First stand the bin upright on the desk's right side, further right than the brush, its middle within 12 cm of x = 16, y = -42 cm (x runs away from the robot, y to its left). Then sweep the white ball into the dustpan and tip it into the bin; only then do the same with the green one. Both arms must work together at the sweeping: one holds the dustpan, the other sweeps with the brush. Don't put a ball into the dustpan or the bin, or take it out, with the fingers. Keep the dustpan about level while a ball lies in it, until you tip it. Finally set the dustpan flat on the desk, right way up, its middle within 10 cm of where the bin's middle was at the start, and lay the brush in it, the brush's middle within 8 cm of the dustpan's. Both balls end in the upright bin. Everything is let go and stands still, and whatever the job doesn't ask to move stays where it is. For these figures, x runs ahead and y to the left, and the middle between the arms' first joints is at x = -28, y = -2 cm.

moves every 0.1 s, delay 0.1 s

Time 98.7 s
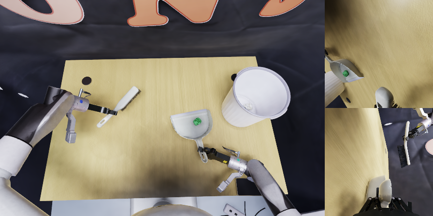C570 R541729280408513538496403524012e615676191 L432707313563577506426558534019e382630238

L442505452495492494490e476504450
L459505461496493495490e484504461
L479502475498496496490e492503476
L492501490e497501491
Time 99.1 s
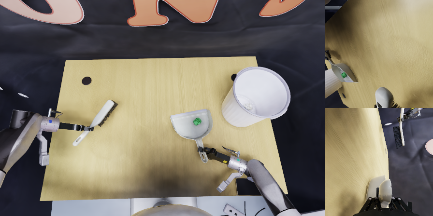C570 R541729280408513538496403524012e615676191 L415709298568573508428565524019e374631222

L500500498
hold
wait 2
R500489499
R500478499
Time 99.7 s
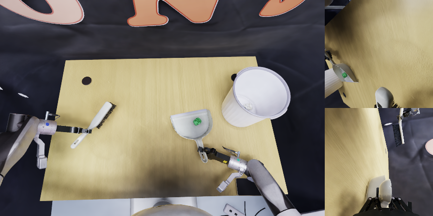C570 R541728279408514538495403524012e617673191 L414709297569572508428566524019e373631220

R500461499502500500490
R500449499504500500490
R500444497503498500490
R500444496502497499490e517453500
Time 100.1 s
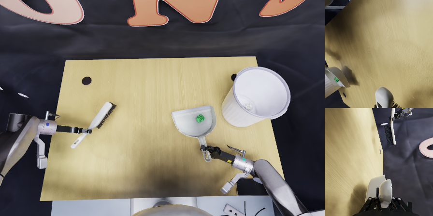C570 R542710279408513538495402522012e622662189 L414709297569572508428566524019e373631220

R500445496502497499490
R500446496502497499490
R504444497
R506442499502500499490
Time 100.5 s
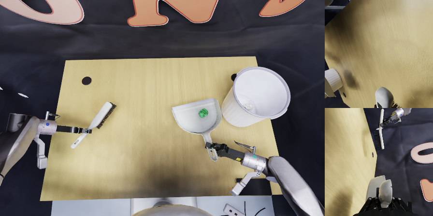C570 R543690279407514535493402520012e625651186 L414709297569572508428566524019e373631220

R510444498502501499490
R513444498502502500490
R519448498501505500490
R523452497501507500490
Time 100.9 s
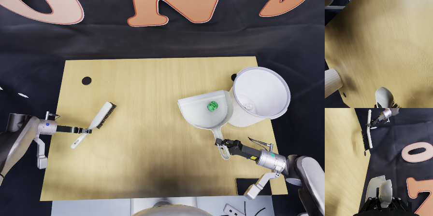C570 R548668279408515537492402519012e623647178 L414709297569572508428566524019e373631220

R525465496500509500490
R525475496500509500490e485506474
R520485497500508501490e486514480
R515486499501507502490
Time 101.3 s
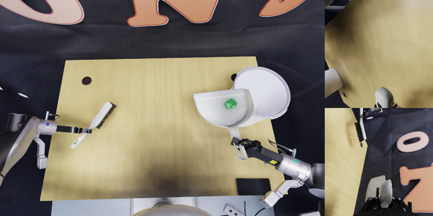C570 R559655277414516549494402521012e618646167 L414709297569572508428566524019e373631220

R513490498500505501490
R512492498500505501490e491511490
R513495498500505501490e490516490
R514493499501505502490
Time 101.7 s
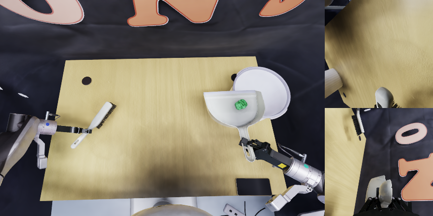C570 R563654276417516553496403523012e615648163 L414709297569572508428566524019e373631220

R514494499501505502490
R514495498500505501490
R514497498500505501490e490511491
R515499498500506501490e489515492
